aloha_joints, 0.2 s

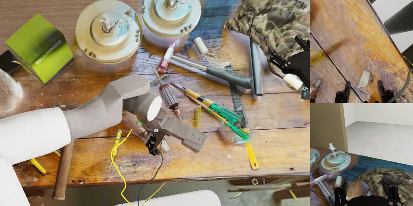R joints -14 28 29 -125 27 41 24, 471 -337 224, 94 25 -24, 26 -97 0, 70. L joints -90 21 109 -95 -26 27 -62, 325 -7 23, -19 -17 -97, -78 62 5, 55. Camera 100 49 1030, 32 -5 -95, -16 -99 0
[-1.569, 0.364, 1.909, -1.659, -0.452, 0.467, -1.075, 0.79, -0.248, 0.497, 0.502, -2.189, 0.474, 0.712, 0.427, 1.00]

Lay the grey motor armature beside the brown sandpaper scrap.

[-1.570, 0.362, 1.910, -1.658, -0.452, 0.469, -1.076, 0.82, -0.248, 0.497, 0.502, -2.189, 0.474, 0.712, 0.427, 1.00]
